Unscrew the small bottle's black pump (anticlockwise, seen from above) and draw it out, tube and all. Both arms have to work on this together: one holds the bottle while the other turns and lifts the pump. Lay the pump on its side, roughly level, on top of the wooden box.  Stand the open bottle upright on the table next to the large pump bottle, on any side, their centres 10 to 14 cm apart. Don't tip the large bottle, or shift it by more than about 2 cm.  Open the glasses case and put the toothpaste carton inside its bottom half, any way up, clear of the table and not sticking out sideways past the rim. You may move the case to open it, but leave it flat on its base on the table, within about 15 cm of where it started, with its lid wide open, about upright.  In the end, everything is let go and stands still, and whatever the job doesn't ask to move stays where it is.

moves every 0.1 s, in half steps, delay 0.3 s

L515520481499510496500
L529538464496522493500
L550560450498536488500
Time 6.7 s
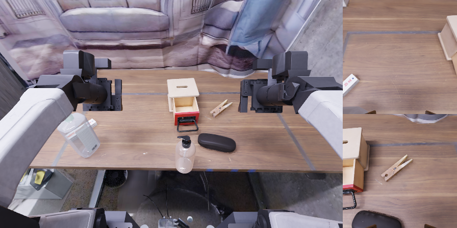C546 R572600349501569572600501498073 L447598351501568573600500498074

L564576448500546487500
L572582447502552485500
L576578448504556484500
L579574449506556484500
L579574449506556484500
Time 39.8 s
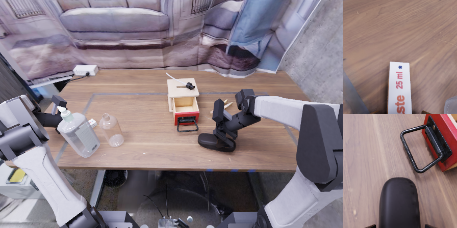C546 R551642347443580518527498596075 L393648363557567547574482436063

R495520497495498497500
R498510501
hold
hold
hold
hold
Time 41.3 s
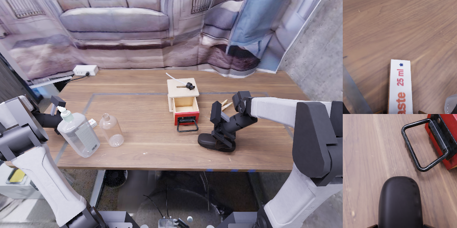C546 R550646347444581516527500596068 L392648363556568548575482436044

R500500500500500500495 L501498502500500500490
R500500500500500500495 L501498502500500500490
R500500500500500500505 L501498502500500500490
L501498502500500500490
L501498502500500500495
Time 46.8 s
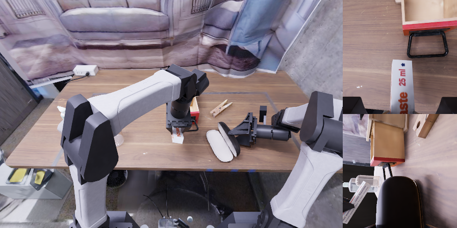C546 R565640348413531538537592510075 L509618336491593535600508504032

R557474466503504489500 L577514485522482496500
R550468456491514492500 L581514491525482493500
R546464451484522494500 L583516498529482491500
R555466452486532488500 L584518500531482491500
R562470455487540483500 L588518501531484491500
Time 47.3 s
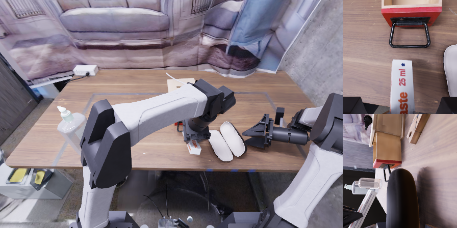C546 R578637343415530544536593505075 L523624330487590542599508512032

R556486479498530478500 L590518502532484488500
R544498500504518478500 L591516504531484486500
R520502504502506485500 L563506508526486488500
R501498498498502492500 L559502508523488487500
R498494492496500495500 L557500508521490487500
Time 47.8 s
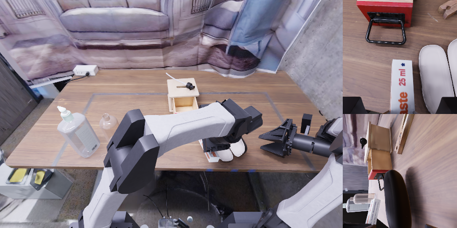C546 R591634338431537562545589497075 L539630327487582556598503518032

R498494494498500492500 L561500509521490487500
R498494494498500492500 L549502502516492491500
R498494494498500492500 L541504498514494492500
R499492496500500494500 L535500500513494494500
R499494498 L534500500513494494500
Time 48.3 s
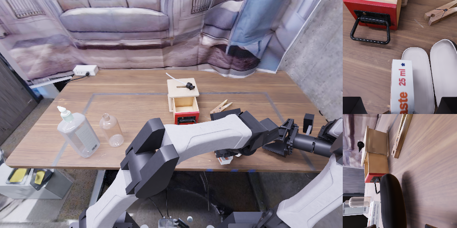C546 R591634338431538562546589495075 L547633328487576564597497523032

L531500499511494495500
L528502496509496495500
L529502498509496495500
L528500496509496495500
L526500496509496495500
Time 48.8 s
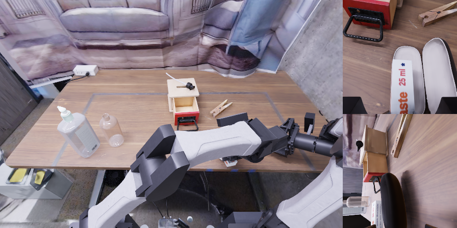C546 R591633338433541562548588495075 L553635327486572568597495525032

L520498498507498496500
L516496499505498496500
L513496500
L512496498503498495500
L510498499
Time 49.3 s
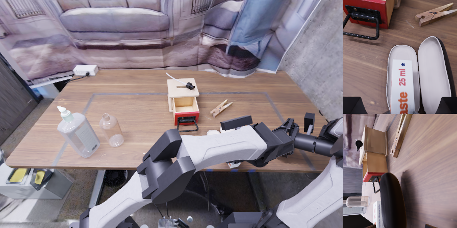C546 R591633338433541562548587495075 L555636327486570570597494525032

L510498499
L510498497
L508498498
L506498498
hold
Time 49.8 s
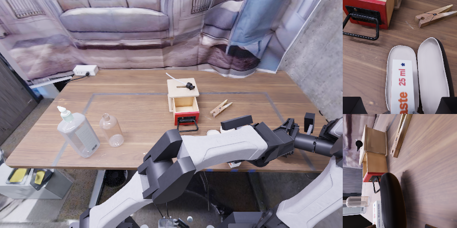C546 R591633338433541562548587495075 L556635327486570570596493526032

hold
hold
hold
L476514518498500509500
L456526534494500516500
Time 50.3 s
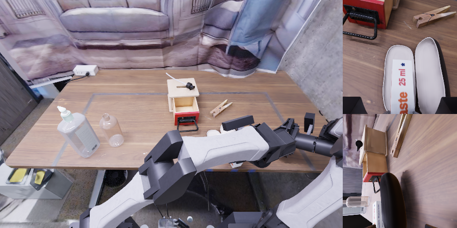C546 R591633338433541562548587495075 L557635327487569571596491526032

L451538554494502516500
L451546573496502514500
L462552561497504509500
L472556538494506508500
L485550513495506506500
L497544503497506503500
L500532500496506501500
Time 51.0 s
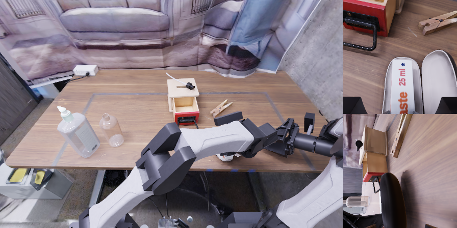C546 R591633338433541562548587495075 L552643339484568571596493528032

L499526498496504501500
L493524496495504504500
L490524495493504506500
L488524493493504506500
L487524491493504506500
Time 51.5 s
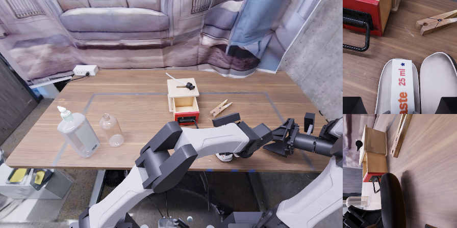C546 R591633338433541562548587495075 L554646341488567573596488527032

L487524491493504506515
L487522491493504506515
L489516491493504506510
L494510493495502504500
L497504497
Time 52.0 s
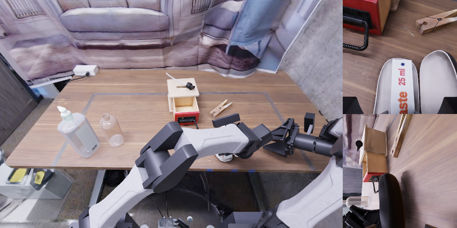C546 R591633338433541562548587495075 L554647341488568573596489526049

L499504496
L499504496
L504490499498502499500
L509478502498502494500
L509466503
L507454504
L516434504503500491500
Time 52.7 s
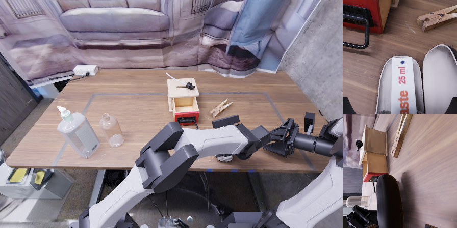C546 R591633338433541562548587495075 L553648340487568572596491525046

L522418504507498488500
L516400499507498489500
L508392491508498493500
L510412497510496491500
L520428503512496486500
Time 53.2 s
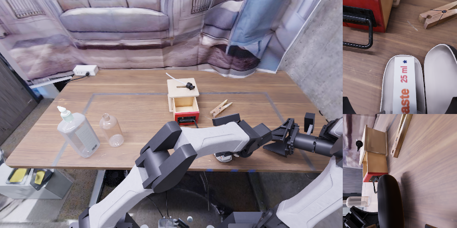C546 R591633338433541562548587495075 L552645338486571569597496525046

L523438508514496483500
L519442509512496484500
L520444511512496484500
L520444511512496484500
L515450508511496486500
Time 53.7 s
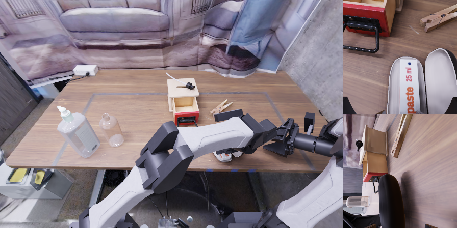C546 R591633338433541562548587495075 L550640337483572568597500524046

L508460506510498491500
L504468505507498494500
L502478506505500496500
L501490504
hold
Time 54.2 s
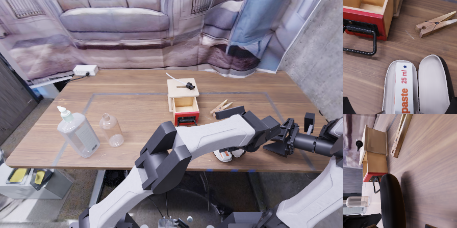C546 R591633338433541562548587495075 L553634337487570570596493526046

L498504501
L500506500
L499506498
L498506499
L498506499
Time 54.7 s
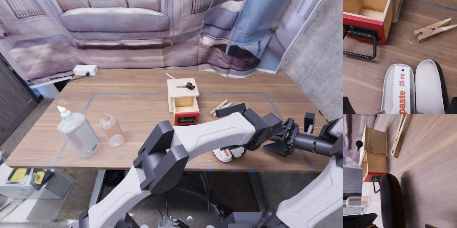C546 R591633338433541562548587495075 L553632338487569571596491526046

L498506499
L498506499
L498506499
L498506499
L498506499
L498506499
L498506499
L498504499
L498504499
L498504499
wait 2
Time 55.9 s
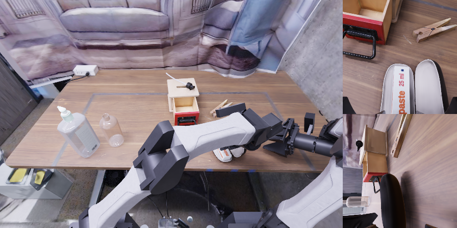C546 R591633338433541562548587495075 L553632338487569571596491525046

hold
hold
hold
hold
hold
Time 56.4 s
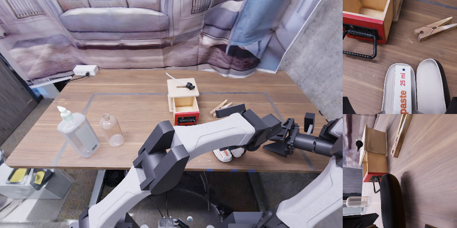C546 R591633338433541562548587495075 L553633338487569571596492525046

done
